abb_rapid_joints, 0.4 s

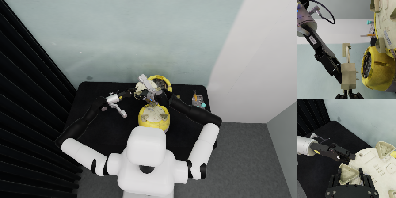R joints 85 27 -73 -100 111 47 -37, 505 84 340, 54 58 -61, 73 -68 0, 46. L joints -56 64 67 -90 18 -31 8, 543 107 321, 51 -86 0, 0 0 -100, 4. Camera -179 -13 1346, 53 2 -85, 4 -100 0
T_ROB_R: MoveAbsJ [84.5,26.6,-73.4,-100.1,110.5,47.2,-36.7], vmax, fine, tool0;
T_ROB_R: g_MoveTo 45.8;
T_ROB_L: MoveAbsJ [-56.2,63.9,67.4,-90.0,17.6,-30.9,7.8], vmax, fine, tool0;
T_ROB_L: g_MoveTo 4.0;

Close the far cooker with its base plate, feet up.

T_ROB_R: MoveAbsJ [85.3,26.8,-74.3,-100.1,110.8,46.5,-36.2], vmax, fine, tool0;
T_ROB_R: g_MoveTo 0.0;
T_ROB_L: MoveAbsJ [-56.2,64.0,67.4,-90.1,17.6,-30.9,7.9], vmax, fine, tool0;
T_ROB_L: g_MoveTo 0.0;
